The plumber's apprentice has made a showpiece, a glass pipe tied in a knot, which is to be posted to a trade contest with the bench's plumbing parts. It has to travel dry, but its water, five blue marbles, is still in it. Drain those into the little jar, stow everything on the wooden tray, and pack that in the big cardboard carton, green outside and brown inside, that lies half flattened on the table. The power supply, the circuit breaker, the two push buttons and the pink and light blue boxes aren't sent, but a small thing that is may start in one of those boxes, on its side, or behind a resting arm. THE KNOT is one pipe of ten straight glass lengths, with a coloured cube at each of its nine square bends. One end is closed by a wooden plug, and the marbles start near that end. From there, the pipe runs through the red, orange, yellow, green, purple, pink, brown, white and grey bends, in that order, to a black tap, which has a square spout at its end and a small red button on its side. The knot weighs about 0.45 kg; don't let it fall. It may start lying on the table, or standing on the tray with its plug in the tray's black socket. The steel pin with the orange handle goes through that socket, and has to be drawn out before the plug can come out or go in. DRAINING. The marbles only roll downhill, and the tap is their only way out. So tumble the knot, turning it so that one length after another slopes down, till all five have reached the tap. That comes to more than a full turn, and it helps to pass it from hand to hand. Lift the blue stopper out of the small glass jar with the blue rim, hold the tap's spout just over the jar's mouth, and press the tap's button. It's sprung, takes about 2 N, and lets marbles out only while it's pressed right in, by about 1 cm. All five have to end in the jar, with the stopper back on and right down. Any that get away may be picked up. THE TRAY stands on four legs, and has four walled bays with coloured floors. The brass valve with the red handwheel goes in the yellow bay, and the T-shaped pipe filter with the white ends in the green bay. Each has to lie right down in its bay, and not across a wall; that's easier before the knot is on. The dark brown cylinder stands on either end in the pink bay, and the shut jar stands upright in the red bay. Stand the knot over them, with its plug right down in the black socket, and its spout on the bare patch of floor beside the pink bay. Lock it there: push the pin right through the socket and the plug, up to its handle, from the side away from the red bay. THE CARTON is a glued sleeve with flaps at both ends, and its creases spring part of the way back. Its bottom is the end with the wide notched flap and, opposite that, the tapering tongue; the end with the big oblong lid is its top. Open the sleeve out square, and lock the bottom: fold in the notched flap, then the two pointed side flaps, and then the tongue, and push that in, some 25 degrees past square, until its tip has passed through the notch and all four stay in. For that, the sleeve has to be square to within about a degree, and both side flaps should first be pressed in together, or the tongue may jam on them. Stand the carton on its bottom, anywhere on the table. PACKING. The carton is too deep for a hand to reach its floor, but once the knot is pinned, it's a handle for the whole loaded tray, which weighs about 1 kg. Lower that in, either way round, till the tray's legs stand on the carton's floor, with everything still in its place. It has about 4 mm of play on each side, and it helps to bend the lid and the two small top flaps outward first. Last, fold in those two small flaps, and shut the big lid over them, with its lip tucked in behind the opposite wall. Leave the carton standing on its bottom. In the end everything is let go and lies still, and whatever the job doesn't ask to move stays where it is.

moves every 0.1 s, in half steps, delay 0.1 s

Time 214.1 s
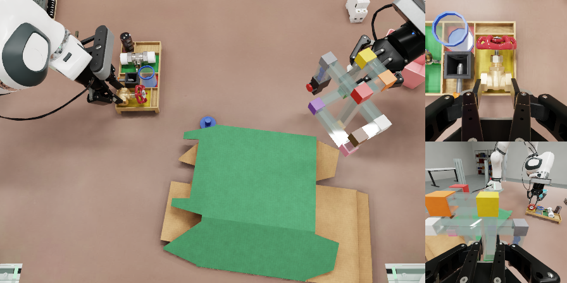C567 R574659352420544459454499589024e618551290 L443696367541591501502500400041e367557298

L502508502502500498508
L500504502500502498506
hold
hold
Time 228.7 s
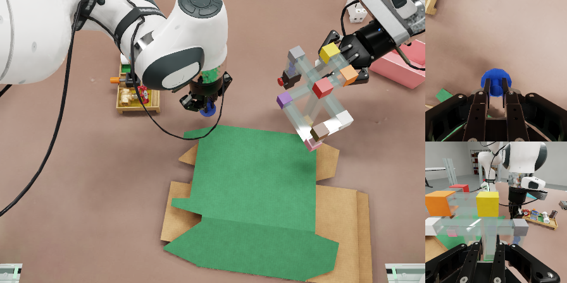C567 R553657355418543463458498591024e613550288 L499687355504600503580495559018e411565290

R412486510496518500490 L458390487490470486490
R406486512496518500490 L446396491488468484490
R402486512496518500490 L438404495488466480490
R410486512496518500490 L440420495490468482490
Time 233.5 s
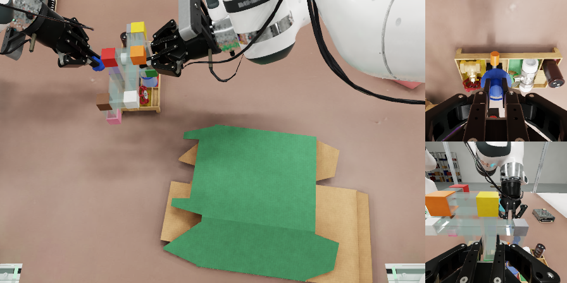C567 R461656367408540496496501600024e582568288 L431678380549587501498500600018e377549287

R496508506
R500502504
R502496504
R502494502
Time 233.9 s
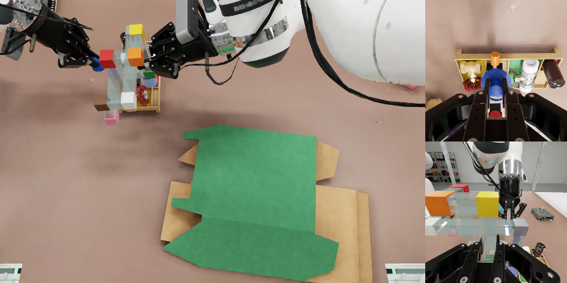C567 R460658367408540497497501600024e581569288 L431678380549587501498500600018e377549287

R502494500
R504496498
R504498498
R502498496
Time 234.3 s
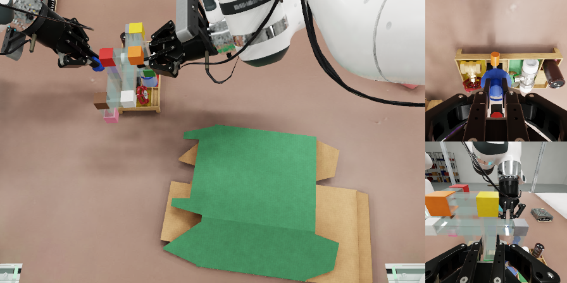C567 R460657368408540497497501600024e581569288 L431678380549587501498500600018e377549287

R502498496
R502498496
R502498496
R502498496
R502498496
R504504496 L506500502
R504512496502500502490 L512500502
R504520496502502504490 L520500502
R506528496 L528500503
R506532496502502504490 L532502503
R504532496 L534502505
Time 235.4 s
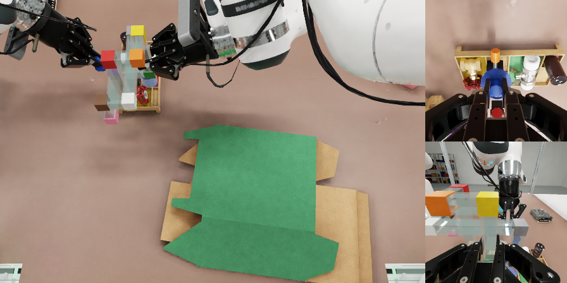C567 R461659367407538499498500600024e581569289 L434678379549587501500499600018e378549287

R502526498 L530502505
R500520500 L526502507498494502490
R498512500 L524502507498494502490
R498508502 L524502505498494502490
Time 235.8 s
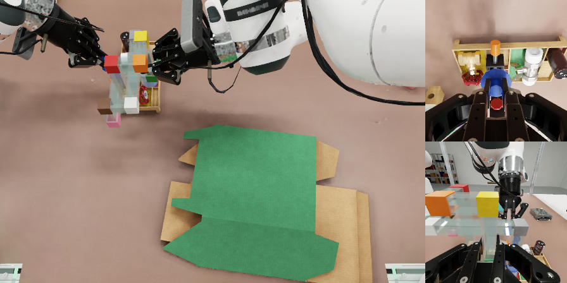C567 R462661367407537499499499600024e581570289 L438678380549587501500499600018e379550288

R496508502 L530502505498494502490
R498508502 L534502505
R496508502 L536504505
R496506502 L536504505
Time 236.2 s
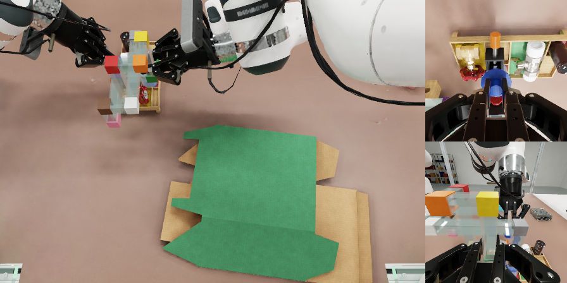C567 R462662367407537499499499600024e581570289 L442678380549587501499499600018e380550289

R496504502 L524504505
R496500502 L520504506
R496498504 L516504506
R498498504 L512504506
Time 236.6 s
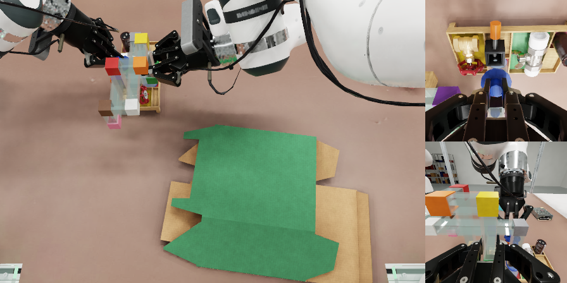C567 R461663367407537499499500600024e581571289 L446678380550587501499500600018e381551289

L514504504
L516504504
L514502502
L516502502
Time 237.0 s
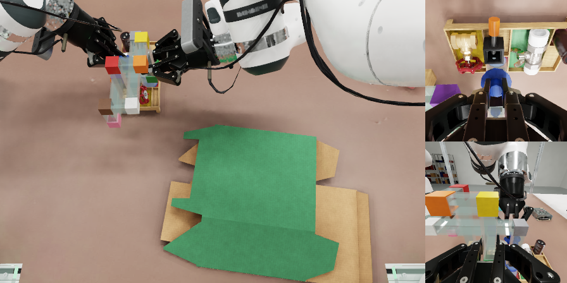C567 R461663367407537499499500600024e581571290 L448678380550587501498499600018e382552290

L518502502
L514502502
L512502502
L508502502
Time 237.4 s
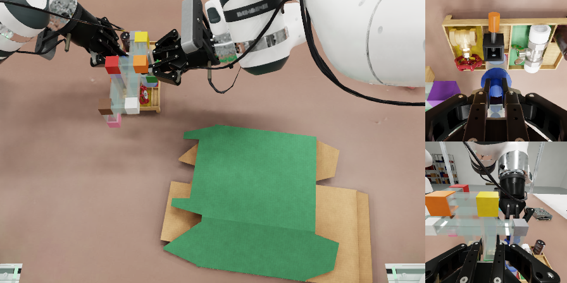C567 R461663367407537499499500600024e581571290 L449678380550587501498500600018e382552290

L506502502
L506502502
L506502502
L504502502
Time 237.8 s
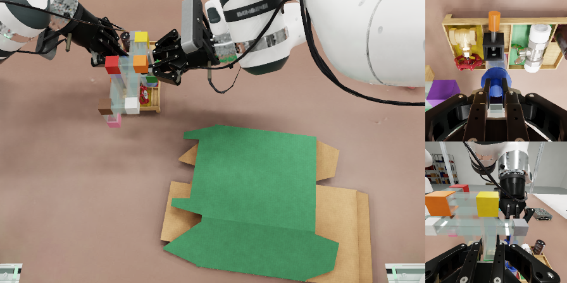C567 R461663367407537499499500600024e581571290 L450678380549587501498500600018e382552290

L504502502
L502502502
R498498498 L500502500
R498498498
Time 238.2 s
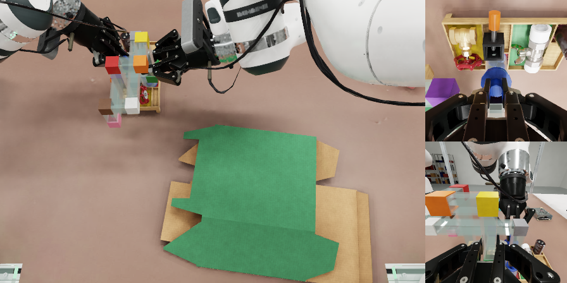C567 R461663367407537499499500600024e581571290 L450678380548588501497500600018e383552290

R498498498
R498498498
R498498498
R498498498
R498498498
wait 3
L492500500
L486500500
L472500497
L460500497
L450500495
R504502502 L444500493
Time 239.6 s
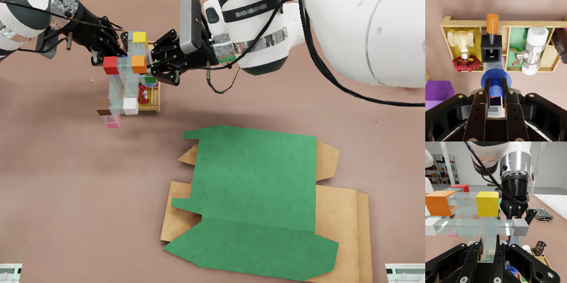C567 R460662367407537498498499600024e580571290 L448678382548588502496500600018e382552291

R508506502 L446498489
R508506504 L450498483
R510498502 L460496481
R512490500 L468494479
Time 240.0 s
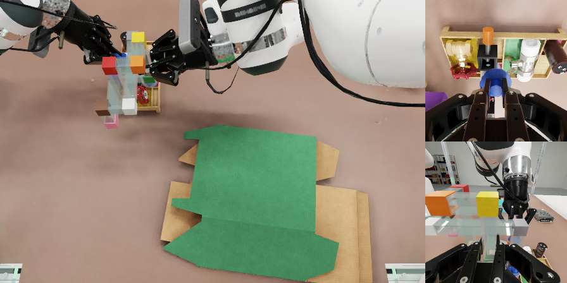C567 R460662366407536498498499600024e580571289 L443679383548588503495500600018e381552291

R518482488 L478494478500506506490
R523474474 L486494478500506514490
R537474449 L496494480497504526490
R552474427 L506494482497502536490
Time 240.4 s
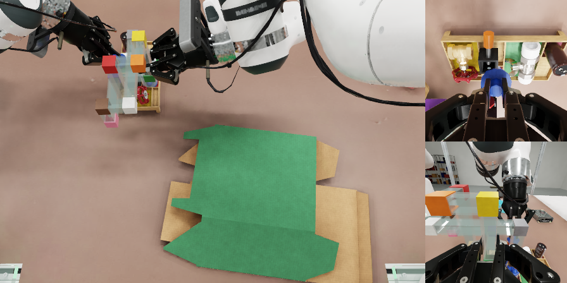C567 R461660366407536498498499600024e581569288 L443680382543590501498500600018e382552291

R564482409 L516490490499500542490
R572486400 L520490494499500544490
R564490413 L510490496497498534490
R564492413 L506496502497498536490
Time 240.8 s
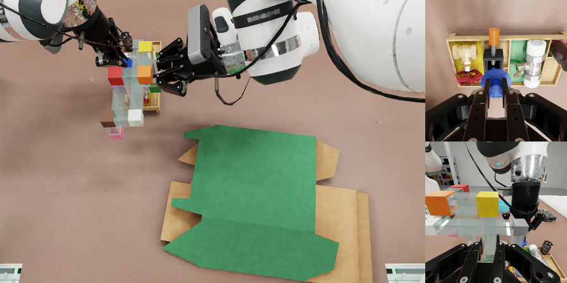C567 R466659355407536498498500600024e585562284 L449679380524597502498499600018e388553289

R562492417 L502504506497498540490
R549494435 L494506510495498534490
R547494439 L506508510495498538490
R543492443 L508508510495498542490
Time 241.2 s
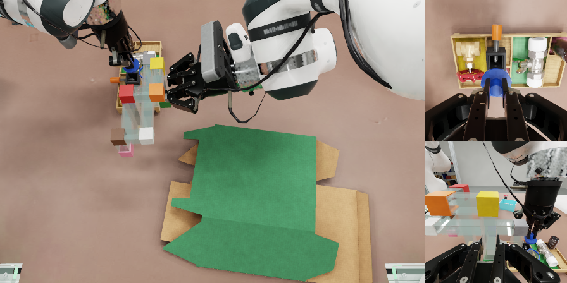C567 R472659347407536498498501600024e589556280 L453679379508600501498499600018e394555289

R535492455 L500506512497498534490
R529492465 L508504514497498536490
R523490476 L504504514497498538490
R518492482 L496502514497498536490
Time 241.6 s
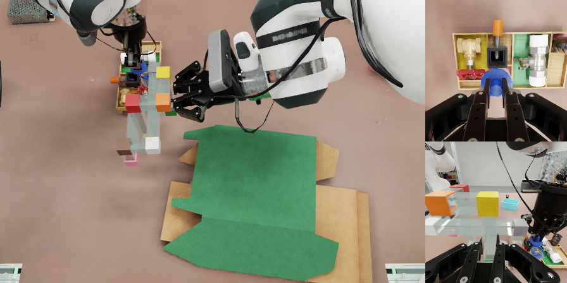C567 R474659343407536498498501600024e591554278 L456680379490600500498500600018e401560291

R516492486 L500500516499498534490
R514494486 L498500516499498530490
R514494488 L496500516497498530490
R510494490 L492498514497498526490
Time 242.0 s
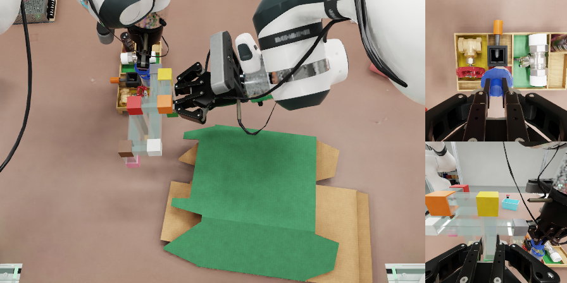C567 R475658341407537498498500600024e592553277 L460681379477597500498499600018e408565292

R506494496 L492498516497498526490
R504496500 L492496514499498528490
R502500504 L490496514499498524490
R500502506 L488494512500500516490
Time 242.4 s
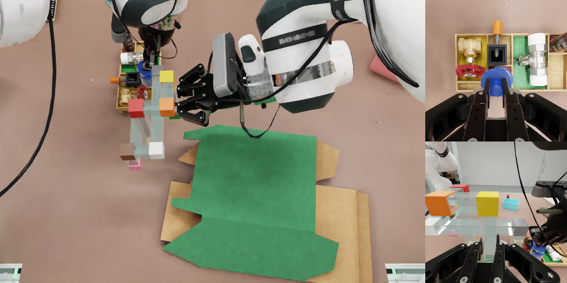C567 R476657340407537499499499600024e594552276 L461681379467594500498500600018e413571294

R498504506 L484494512498500510490
R498504506 L476492511498498508490
R496504504 L470488509498498508490
R496504502 L472488507498498508490
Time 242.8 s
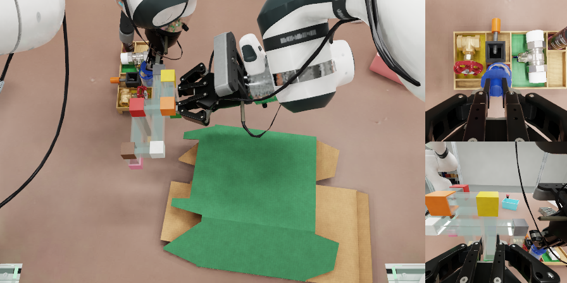C567 R477657341407537499499499600024e594552276 L462682380464593500498499600018e415574295

R496504502 L478490506
R496504502 L488494502
R496504502
R496504502
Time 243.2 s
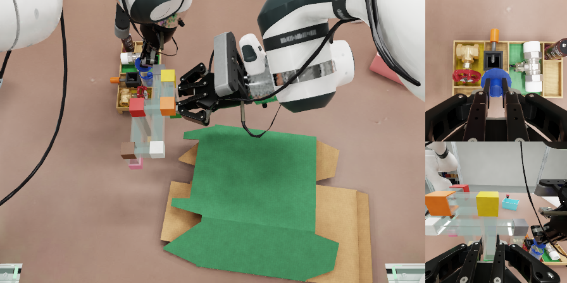C567 R477657341407537499499499600024e594552276 L459680381462593499496500600018e415574295

R496504502
R496502502
R496500504
R496500504
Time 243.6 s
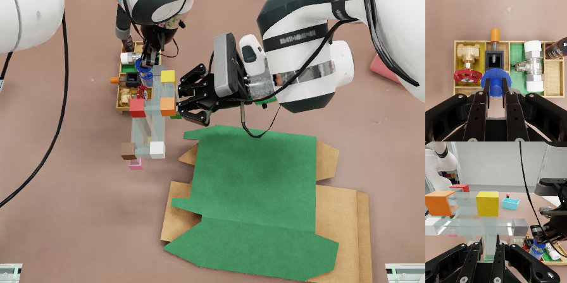C567 R477658341407537499499500600024e594552276 L459681380462592499497500600018e415574295

R496498502
hold
hold
hold
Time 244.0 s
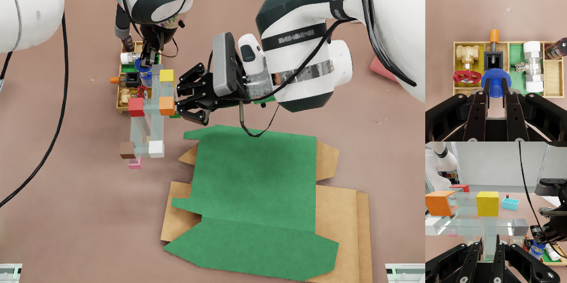C567 R476658341407537499499499600024e593552276 L459681381462592499497500600018e415574295

hold
L502506500
L500512500
L500520500
L502526500
L502522502
L504522502
L504520504
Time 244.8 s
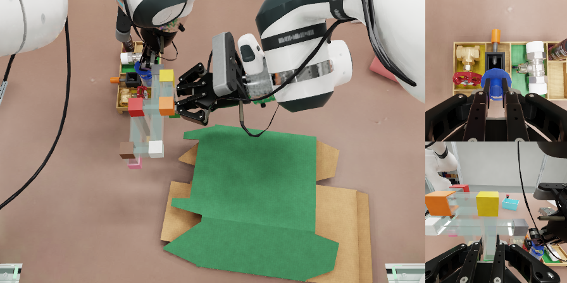C567 R476658341407537499499499600024e593552276 L459684380461592498497501600018e415575295

L506514504
L506510504
L508506504502500492490
L512506504502500490490
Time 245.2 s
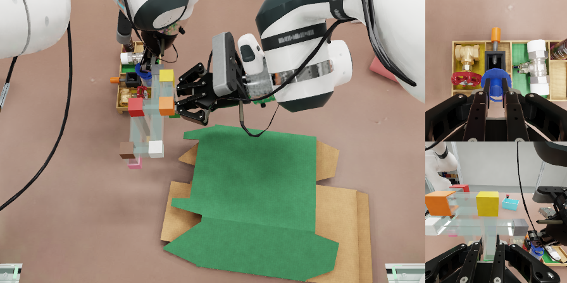C567 R476658341407537499499499600024e593552276 L459685380461592498498501600018e416576295

L514506504502500484490
L512508500500498480490
L508508494499498476490
L502510484497498472490
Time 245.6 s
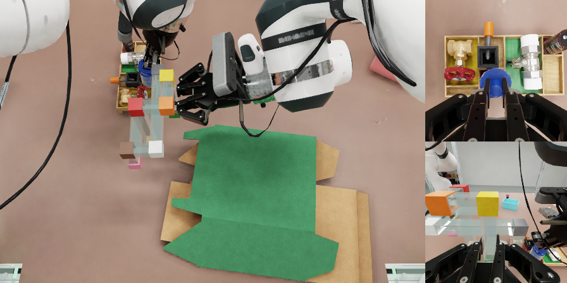C567 R476658341407537499499499600024e593552276 L461685383465594501499498600018e415575296

L500508478497498472490
L499510476497496472490
L499510474496496478490
L499510472496496484490
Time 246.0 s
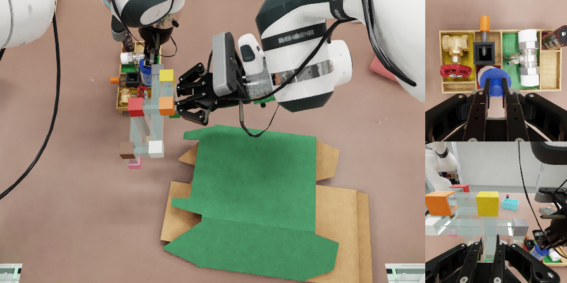C567 R476658341407537499499499600024e593552276 L461685384474596501499499600018e412572296

L501510472496498488490
L503510472496498490490
L501508474496498492490
L494506478496498496490
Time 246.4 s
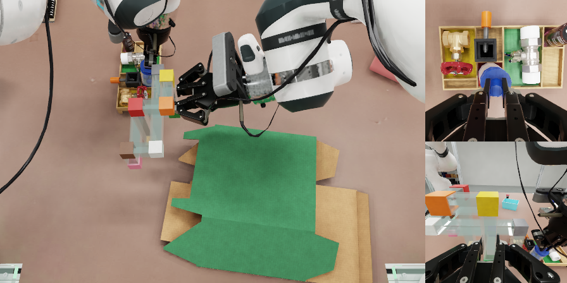C567 R476658341407537499499499600024e593552276 L462686383478598501498499600018e410570295

L490504484496498498515
L492500492498500500515
L494500496500500500515
L500500498500500500509
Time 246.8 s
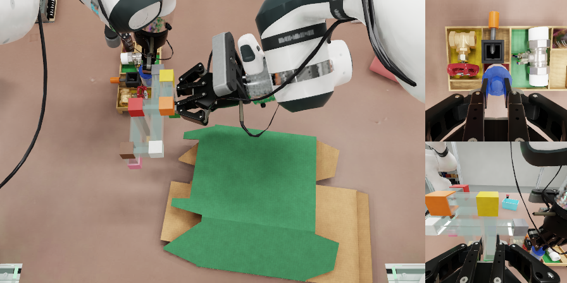C567 R476658341407537499499499600024e593552276 L460687381479598499497500600033e409569295

hold
L504496502
L502496504
L502496504
L502498504
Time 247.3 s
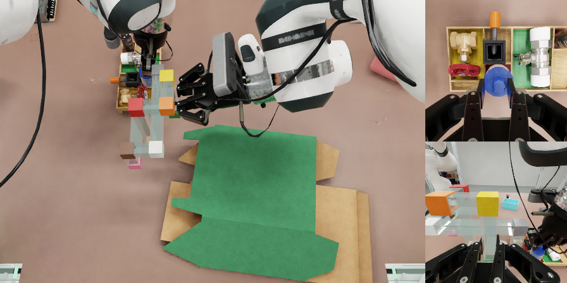C567 R476658341407537499499499600024e593552276 L461687380479598499498500600032e409568295

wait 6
L500488502
L500476502
L498454502500500496500
L496436498500500490500
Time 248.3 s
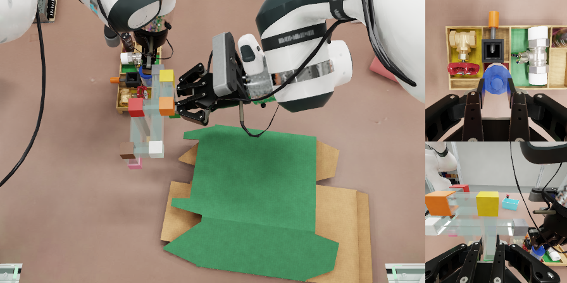C567 R476658341407537499499500600024e593552276 L461685381480598500497499600032e408567294

R496490512 L490416496498500478500
R491480524 L480404492499502468500
R485470542 L466402487499502460500
R479466556 L454404483499502456500
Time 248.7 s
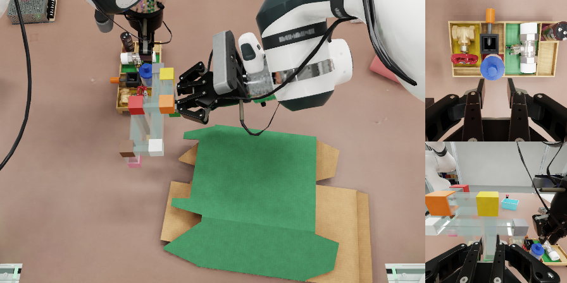C567 R476656343407537499499500600024e593552277 L462672383494600500497500600032e402561291

R479470554 L454424477501502462500
R473480563 L441438475501502464500
R468494571 L433450473501504462500
R466504569 L437462473503504466500
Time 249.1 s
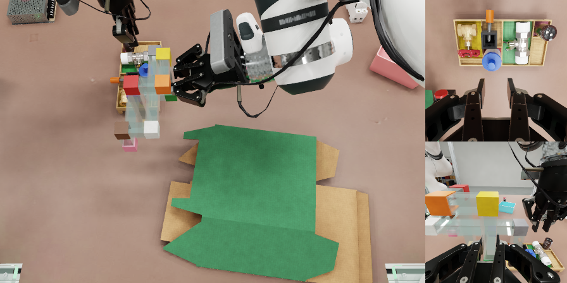C567 R474650350407536499499500600024e593553278 L456659383515599499498502600032e392552286

R464512575 L420476476503502466500
R462518579 L410486476503502466500
R460518581 L406492476503502466500
R458518585 L400504478505502466500
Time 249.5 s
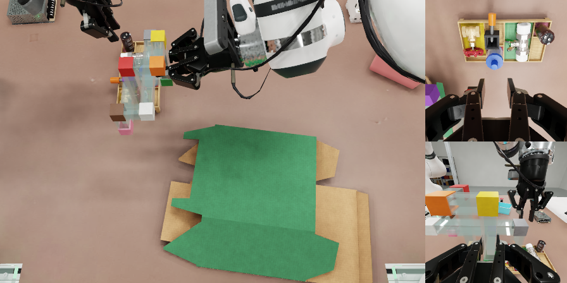C567 R471649359407536499499500600024e590557282 L444656382534594498499503600032e383547281

R456516589 L398512480505502464500
R458516583 L410516480505502466500
R456516587 L422536480503500466500
R456516591 L434554479503502462500
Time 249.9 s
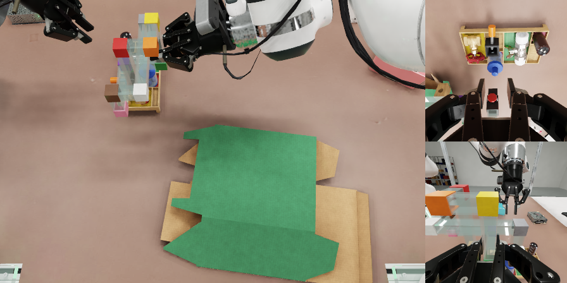C567 R468649370407537499499500600024e586563287 L430658382552586499500501600032e377545279

R458516581 L454554479501502468500
R460520579 L468574483501502470500
R460524577 L480588490499502470500
R460526577 L490602494499504466500
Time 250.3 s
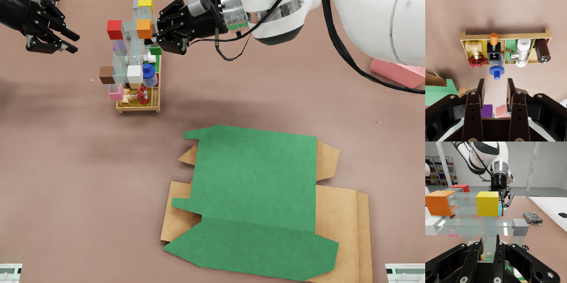C567 R464650380407537499499500600024e583570292 L423665380566575500500499600032e373546283

R467524561 L494584494499504476500
R467532559 L498586498499502476500
R467538559 L506582504499502474500
R469540555 L512572506501502476500e490554570
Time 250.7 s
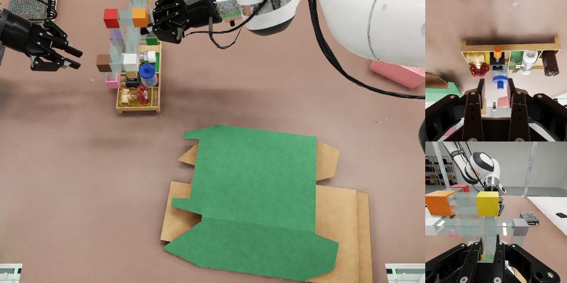C567 R461652387407537499499500600024e581578296 L422677379576565499501499600032e371552292

R471548551 L518572508498502480500e495556568
R475552543 L524568509498502484500
R477552536 L526558509498502488500
R481542528 L522544508500502492500
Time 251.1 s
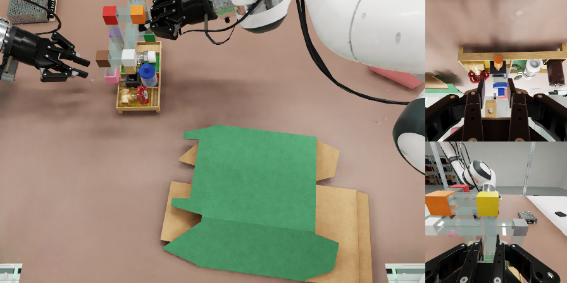C567 R459656392407537499499500600024e579585299 L424686379582558499502500600032e369558299

R484540520 L522534506
R486536516 L524524505
R488536512 L524520503
R490536510 L524522503
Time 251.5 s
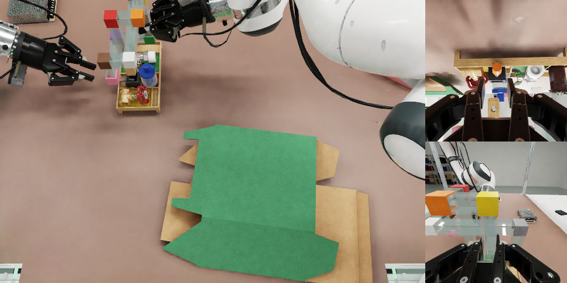C567 R459660394407537499499500600024e578589301 L427689379583556499502499600032e370561302

R490530510 L518522502
R492528510 L512522502
R490528510 L506522502
R492530510 L504520504
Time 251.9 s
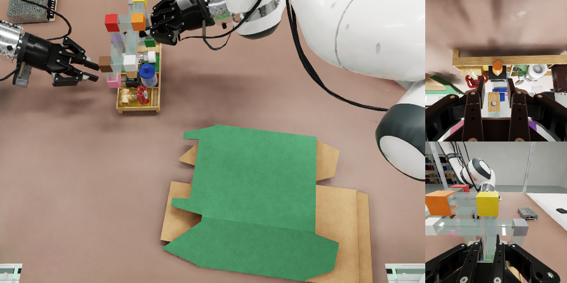C567 R459663394407538499499501600024e577591301 L429690379583555498503499600032e370561303

R490528510 L504518504
R490522510 L504512502
R490518510 L502506502
R490514510
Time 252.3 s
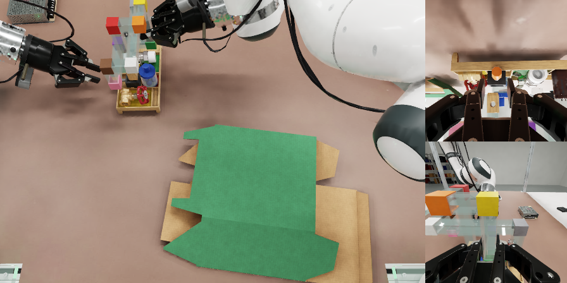C567 R459665394408538499499501600024e577592302 L429692379583556498502499600032e370562304

R490512510
R490512510 L498496500
R492512510 L498496498
R494510508 L498496498
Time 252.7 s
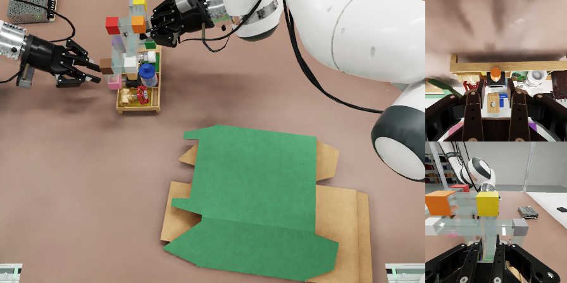C567 R458666394407538499499500600024e577594302 L429692380583556498502499600032e371563304

R496506504 L498498498
L498498498
L498498498
R500494498 L498498498
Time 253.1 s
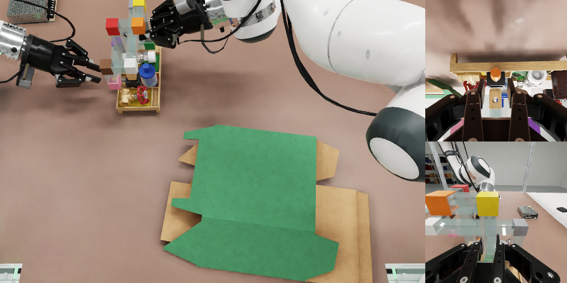C567 R457667395407537499499500600024e577596303 L429692380583556498502499600032e371563304

R500496498 L498498498
L498498498
L498498498
L498498498
L498498498
L498498498
L498498498
R504502498500504500490 L504502498
R506504498 L510506496
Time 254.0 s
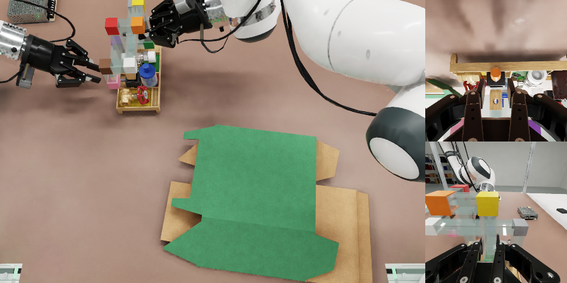C567 R457667395407537499499499600024e577596303 L429692380583556498502499600032e371563304

R506504496 L520512496
R506502496500504504490 L528518497
R506500496 L534524497
R504498498 L536530497
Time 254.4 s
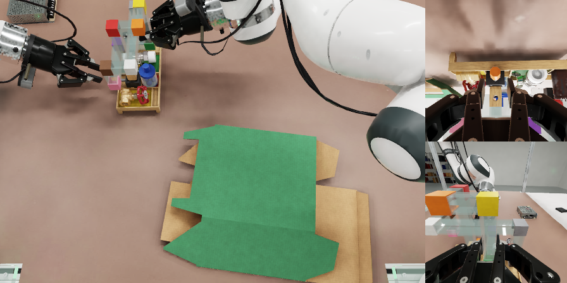C567 R457668395407537500500499600024e577595303 L431692380583556499502499600032e371563304

R504496498 L530530497
R504496500 L526528499
R504496500 L522526502
R504498500 L520522504
